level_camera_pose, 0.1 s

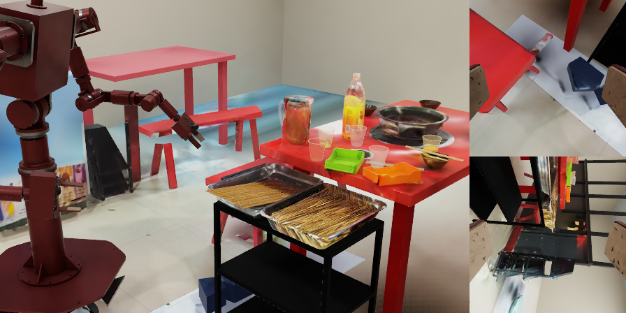R -489 701 1549, 95 18 25, 17 -98 5, 74. L -161 787 2349, 67 74 -5, -12 4 -99, 74. Base. Camera 851, 0 34 94, 100 0 0
R378675637595518525517402505074 L460697837567574495488504401074 B500500500

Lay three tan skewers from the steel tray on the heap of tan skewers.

B508494509
